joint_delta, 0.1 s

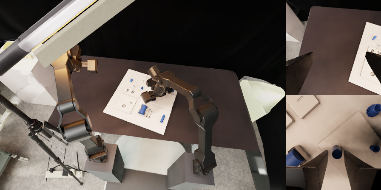R joints 35 117 89 -49 0 0, 362 0 57, 19 13 -97, 57 -82 0, 26. L joints 26 84 93 -65 11 16, 335 376 282, 58 6 -81, 11 -99 0, 86. Camera -165 42 848, 56 3 -83, 11 -99 3

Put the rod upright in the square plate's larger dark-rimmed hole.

R500499487520502499501
